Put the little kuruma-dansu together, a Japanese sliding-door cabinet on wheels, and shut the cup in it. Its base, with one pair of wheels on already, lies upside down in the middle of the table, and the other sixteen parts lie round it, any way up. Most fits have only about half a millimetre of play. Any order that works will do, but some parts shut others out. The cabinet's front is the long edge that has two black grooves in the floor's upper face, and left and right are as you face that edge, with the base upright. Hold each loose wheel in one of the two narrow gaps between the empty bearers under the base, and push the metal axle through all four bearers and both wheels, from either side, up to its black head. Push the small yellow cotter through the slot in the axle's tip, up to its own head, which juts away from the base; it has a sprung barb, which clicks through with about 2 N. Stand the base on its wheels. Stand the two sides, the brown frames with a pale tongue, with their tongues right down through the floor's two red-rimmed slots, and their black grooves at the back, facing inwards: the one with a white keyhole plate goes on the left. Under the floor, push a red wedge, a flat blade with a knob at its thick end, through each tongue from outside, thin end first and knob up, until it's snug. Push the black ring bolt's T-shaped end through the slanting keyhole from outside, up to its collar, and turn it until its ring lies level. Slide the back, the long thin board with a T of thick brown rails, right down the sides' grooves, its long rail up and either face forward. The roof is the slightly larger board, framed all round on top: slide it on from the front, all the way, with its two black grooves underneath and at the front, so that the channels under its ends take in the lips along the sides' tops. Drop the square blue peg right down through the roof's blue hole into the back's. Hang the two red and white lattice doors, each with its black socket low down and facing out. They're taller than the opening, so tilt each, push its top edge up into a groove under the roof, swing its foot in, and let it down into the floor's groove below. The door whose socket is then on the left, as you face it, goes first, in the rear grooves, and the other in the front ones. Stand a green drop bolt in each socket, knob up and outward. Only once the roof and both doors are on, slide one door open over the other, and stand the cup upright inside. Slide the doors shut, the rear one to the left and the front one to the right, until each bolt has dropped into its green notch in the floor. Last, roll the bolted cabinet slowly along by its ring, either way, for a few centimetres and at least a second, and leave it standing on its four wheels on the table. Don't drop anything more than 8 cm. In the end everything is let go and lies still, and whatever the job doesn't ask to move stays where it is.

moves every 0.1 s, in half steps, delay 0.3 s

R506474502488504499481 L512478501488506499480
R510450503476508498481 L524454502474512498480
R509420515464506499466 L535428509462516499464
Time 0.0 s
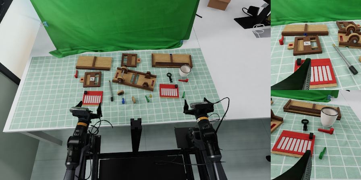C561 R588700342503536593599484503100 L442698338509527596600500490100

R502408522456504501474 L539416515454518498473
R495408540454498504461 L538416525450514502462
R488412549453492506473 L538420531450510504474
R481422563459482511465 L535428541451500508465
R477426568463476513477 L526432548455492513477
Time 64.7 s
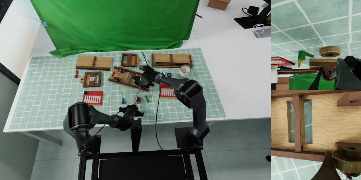C561 R513727384485595529593523472048 L501726343519570569404500527016

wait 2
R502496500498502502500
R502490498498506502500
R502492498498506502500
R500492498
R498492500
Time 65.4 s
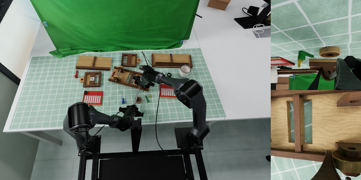C561 R513727385485595529593523472048 L501726343519570569404500527016

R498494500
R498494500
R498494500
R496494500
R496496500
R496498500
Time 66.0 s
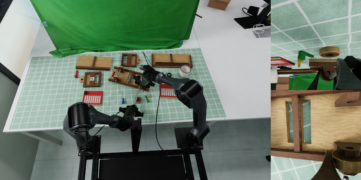C561 R514727384486595528593523472048 L501726343519570569404500527016

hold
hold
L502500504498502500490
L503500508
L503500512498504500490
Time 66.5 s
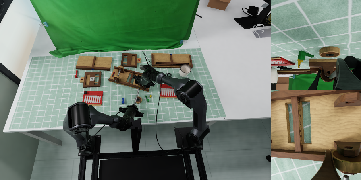C561 R514726384485595528592523470048 L501725343519570569404500527016

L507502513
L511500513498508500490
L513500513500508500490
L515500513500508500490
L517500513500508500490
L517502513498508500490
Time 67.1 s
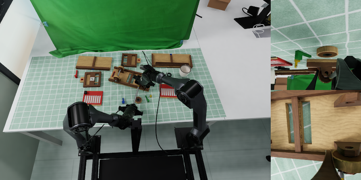C561 R514726384485595528592523470048 L500726345519571568403500526016

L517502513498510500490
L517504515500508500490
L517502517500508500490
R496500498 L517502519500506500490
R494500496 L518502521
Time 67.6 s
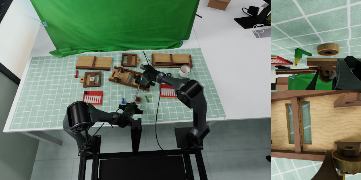C561 R514726385486595528592523469048 L501725347520571568404501528016

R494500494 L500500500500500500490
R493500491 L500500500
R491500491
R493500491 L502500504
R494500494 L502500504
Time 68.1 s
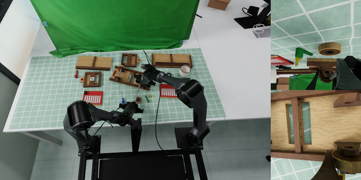C561 R515726386486595529592523469048 L501726348521571567404501528016

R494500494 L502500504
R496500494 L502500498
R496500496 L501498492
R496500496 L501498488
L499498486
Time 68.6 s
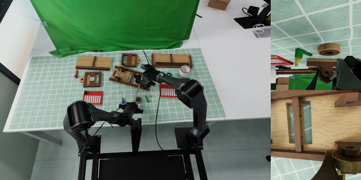C561 R515726385486595529592523469048 L501726348521571568404501528016

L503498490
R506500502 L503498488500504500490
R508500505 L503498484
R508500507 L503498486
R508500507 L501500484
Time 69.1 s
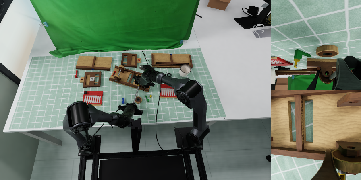C561 R513726384485595528592524469048 L500726346520571568404501527016

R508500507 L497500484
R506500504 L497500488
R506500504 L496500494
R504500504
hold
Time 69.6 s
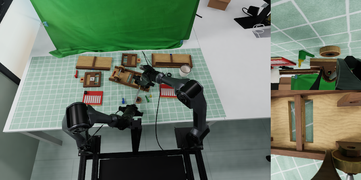C561 R513726384485595528592524470048 L501725343521571568404501530016

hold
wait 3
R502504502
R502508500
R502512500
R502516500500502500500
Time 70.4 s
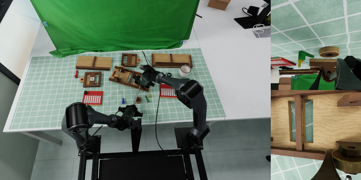C561 R513726384485595528592523470048 L500725343521571568404501529016

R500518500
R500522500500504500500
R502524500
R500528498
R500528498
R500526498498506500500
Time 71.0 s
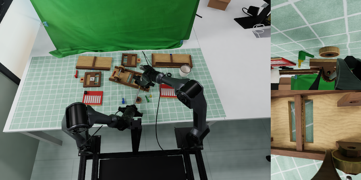C561 R513727384485595529592524470048 L500725343521571568404501529016

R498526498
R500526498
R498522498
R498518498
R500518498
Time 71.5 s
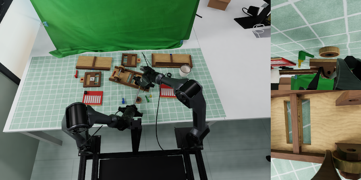C561 R514729384485595529592524468048 L500725343521571568404501529016

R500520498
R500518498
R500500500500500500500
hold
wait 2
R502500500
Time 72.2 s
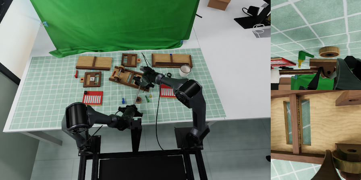C561 R514729384485595529592524468048 L500725343521571568404501529016

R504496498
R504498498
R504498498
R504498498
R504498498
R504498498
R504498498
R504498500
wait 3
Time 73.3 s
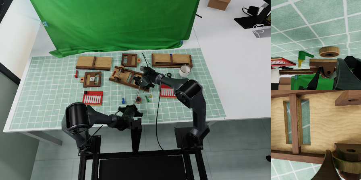C561 R514729384485595529592524469048 L500725343521571568404501529016

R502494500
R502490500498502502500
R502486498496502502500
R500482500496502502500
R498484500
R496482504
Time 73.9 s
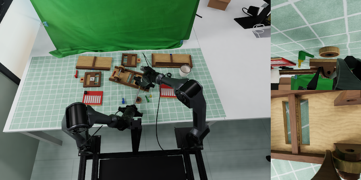C561 R514729384485595528592524468048 L500725343521571568404501529016

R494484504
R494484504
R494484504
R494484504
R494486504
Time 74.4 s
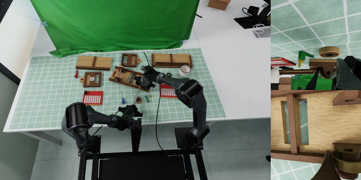C561 R515729384485595527592524467048 L500725343521571568404501529016

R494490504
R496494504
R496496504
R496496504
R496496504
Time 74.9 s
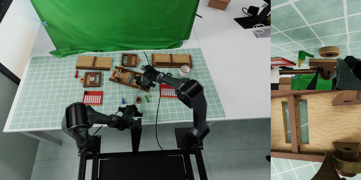C561 R515728383485595526592523467048 L500725343521571568404501529016

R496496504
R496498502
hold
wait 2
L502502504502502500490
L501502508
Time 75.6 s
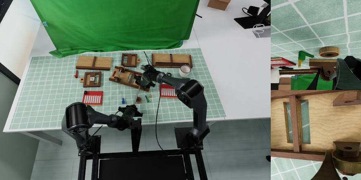C561 R515727384485595526591524467048 L500725343521571568404501529016

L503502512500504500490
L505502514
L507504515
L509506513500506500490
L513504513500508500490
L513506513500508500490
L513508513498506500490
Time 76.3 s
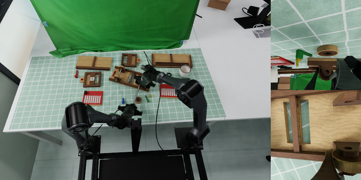C561 R515727384485595526591524467048 L500725345521570568404500529016

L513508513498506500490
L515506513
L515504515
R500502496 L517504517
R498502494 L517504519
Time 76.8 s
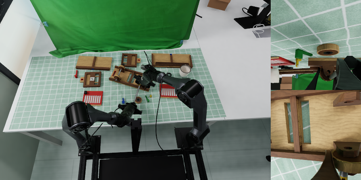C561 R515727385484595527591525466048 L500725347523570568405500532016

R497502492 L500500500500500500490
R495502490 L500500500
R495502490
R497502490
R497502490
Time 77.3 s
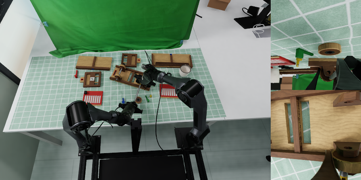C561 R516727386485595528591525466048 L501726348523570567405501532016

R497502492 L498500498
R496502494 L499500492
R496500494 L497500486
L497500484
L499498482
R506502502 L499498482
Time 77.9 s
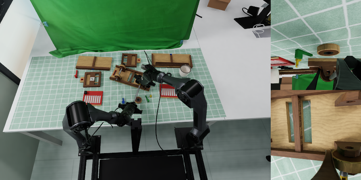C561 R515727385484595528591525467048 L500726348523570568405500532016

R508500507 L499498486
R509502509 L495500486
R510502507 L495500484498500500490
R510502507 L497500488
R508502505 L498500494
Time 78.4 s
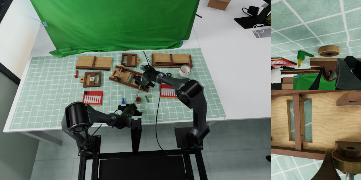C561 R513727383484595527591525466048 L500726345523570568405500533016

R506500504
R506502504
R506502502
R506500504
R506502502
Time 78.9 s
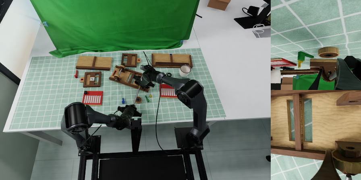C561 R513727383484595527591525467048 L500726343523570567405500532016

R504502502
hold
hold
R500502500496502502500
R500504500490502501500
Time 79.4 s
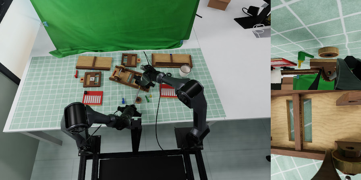C561 R514727384484595527591525467048 L500726343523570567405500532016

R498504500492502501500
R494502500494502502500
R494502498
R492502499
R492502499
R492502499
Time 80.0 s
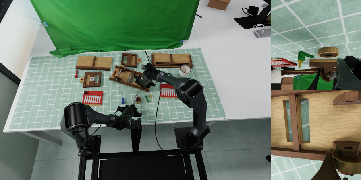C561 R515727384485596524591523466048 L500726343523570567405500532016

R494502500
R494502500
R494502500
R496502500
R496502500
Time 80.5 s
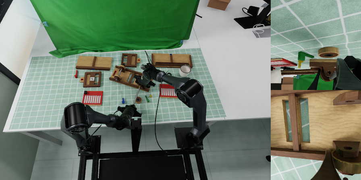C561 R515727384485596523591523466048 L500726343523570567405500532016

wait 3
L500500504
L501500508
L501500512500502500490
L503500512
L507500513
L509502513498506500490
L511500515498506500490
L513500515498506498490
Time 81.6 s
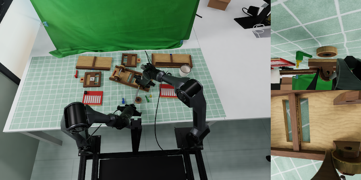C561 R515727384485596523591523465048 L499726344522570568405500532016

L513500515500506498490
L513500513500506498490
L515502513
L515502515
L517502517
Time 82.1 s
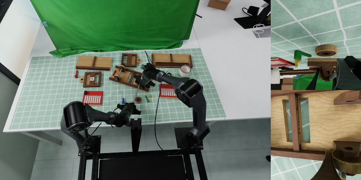C561 R514727384484596523591523465048 L499725347524570567406500533016

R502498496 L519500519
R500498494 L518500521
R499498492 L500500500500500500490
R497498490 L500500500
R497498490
